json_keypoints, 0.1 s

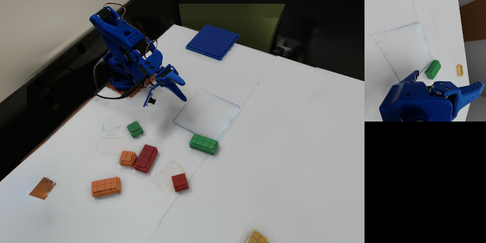R 217 -12 73, 77 -3 -64, 61 -29 74, 97. Camera 561 -362 626, -44 42 -80, 78 61 -11
{"arm": {"points": [124.8, -8.6, 150.1, 181.3, 5.0, 30.0, 252.3, -28.5, 116.3]}}

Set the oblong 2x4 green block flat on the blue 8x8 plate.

{"arm": {"points": [148.6, -18.7, 152.6, 204.2, -2.4, 35.9, 267.0, -43.7, 104.2]}}
